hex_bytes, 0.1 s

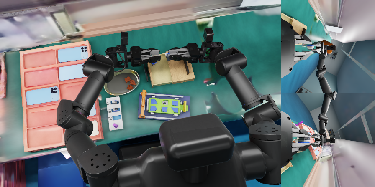R 144 930 433, -100 -3 -7, -7 37 92, 21. L 76 930 428, 100 4 8, 9 -39 -92, 29. Camera 1175, 0 97 26, 100 0 0

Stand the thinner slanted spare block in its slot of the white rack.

800800800800800800EA87F2809844800800800BAE
